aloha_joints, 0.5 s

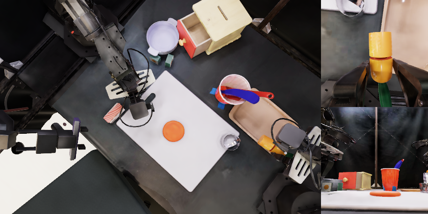R joints -38 -31 56 15 56 -51, 85 -283 99, -7 24 -97, 99 13 -4, 36. L joints -14 1 40 0 49 13, -62 186 36, -2 -2 -100, 89 -45 0, 20. Camera -106 10 705, 8 10 -99, 66 -75 -2
[-0.238, 0.019, 0.690, 0.000, 0.848, 0.234, 0.38, -0.663, -0.538, 0.977, 0.264, 0.986, -0.896, 0.69]

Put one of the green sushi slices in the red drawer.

[-0.238, 0.019, 0.690, 0.000, 0.848, 0.234, 0.00, -0.914, -0.129, 0.899, 0.559, 0.801, -1.781, 0.00]
